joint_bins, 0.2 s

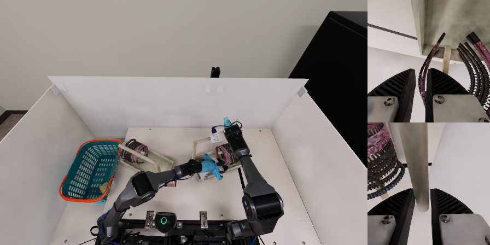R joints 9 91 -85 -24 58 -84, 429 -295 240, 57 -25 -78, 82 28 50, 20. L joints -58 130 -93 96 -12 82, 304 -276 93, 27 -81 -51, 91 39 -14, 15. Camera -61 -38 923, 64 0 -77, 1 -100 1

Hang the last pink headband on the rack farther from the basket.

128 128 127 128 129 128 102 129 120 144 98 126 160 40
